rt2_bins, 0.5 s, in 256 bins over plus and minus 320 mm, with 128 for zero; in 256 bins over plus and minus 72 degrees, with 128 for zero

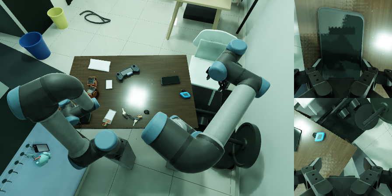R 320 -351 399, 0 -2 -100, -83 -55 1, 85. L 232 569 16, 0 0 -100, 100 3 0, 76. Camera -196 17 1172, 47 2 -88, 3 -100 -1

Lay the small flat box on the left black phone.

0 128 128 128 128 128 128 0 128 128 157 127 128 114 39
